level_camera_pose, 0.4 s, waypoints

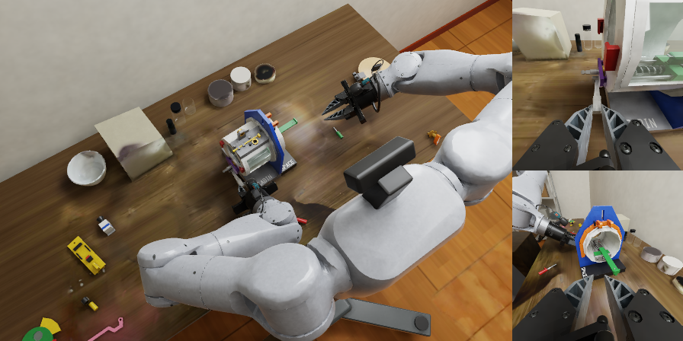R 206 960 617, -85 46 -25, -29 0 96, 16. L -39 1076 439, -44 61 66, 84 0 55, 12. Camera 1134, 0 91 42, 100 0 0
R552740404415546475471500596016 L490769360456561566584500555012

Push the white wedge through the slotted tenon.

R552740404415546475471500596017 L489769362456561566583500555000
